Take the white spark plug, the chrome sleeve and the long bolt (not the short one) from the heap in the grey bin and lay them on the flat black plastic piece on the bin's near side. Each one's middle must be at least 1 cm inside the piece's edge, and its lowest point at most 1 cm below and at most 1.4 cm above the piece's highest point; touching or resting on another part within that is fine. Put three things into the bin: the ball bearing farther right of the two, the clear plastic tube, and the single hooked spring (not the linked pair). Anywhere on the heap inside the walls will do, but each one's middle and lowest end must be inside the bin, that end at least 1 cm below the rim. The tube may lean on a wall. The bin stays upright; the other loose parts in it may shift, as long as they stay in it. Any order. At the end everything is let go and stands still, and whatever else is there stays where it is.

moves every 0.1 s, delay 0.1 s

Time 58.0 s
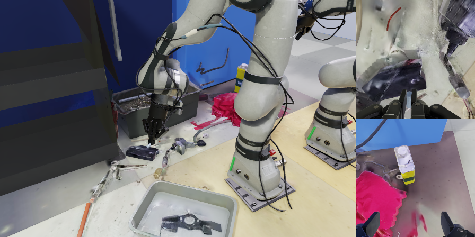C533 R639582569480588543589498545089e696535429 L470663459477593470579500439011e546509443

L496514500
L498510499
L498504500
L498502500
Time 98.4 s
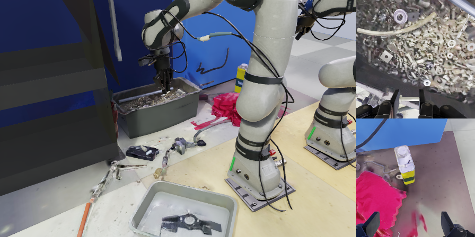C533 R639582569480588543589498545089e696535429 L484630519514599492553499585032e552508450

hold
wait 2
L500497495500502500490
L498494490500504500490
L495493475501511501490
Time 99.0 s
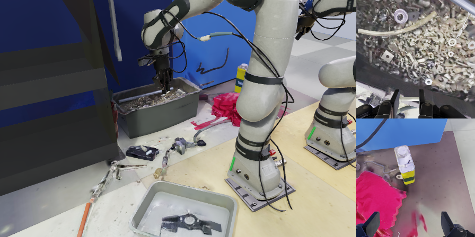C533 R639582569480588543589498545089e696535429 L484629518514599492555499584032e553508448

L493495464502518502490
L492505454504527502490
L492514453505533503490
L489521455504536503490
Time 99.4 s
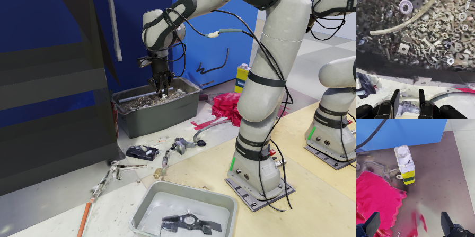C533 R639582569480588543589498545089e696535429 L481628503510599492580497560032e559506442

L488521457504538504490
L486521462502538504490
L485522462501538504490
L483524466500538504490
